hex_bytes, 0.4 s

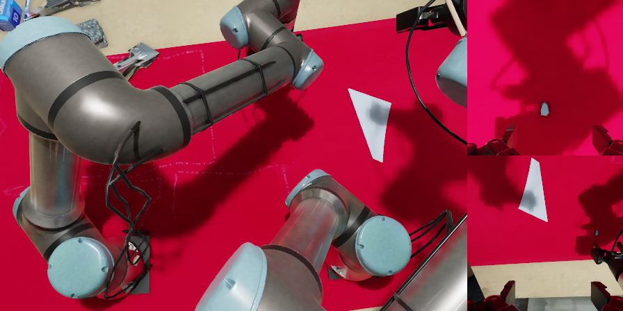R 341 534 411, -2 89 46, -100 1 -7, 88. L 102 867 545, 0 100 1, -99 0 -10, 88. Camera 945, -1 95 30, 100 1 0

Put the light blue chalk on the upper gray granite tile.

8008008008008008000007FC80D7F5803807802000
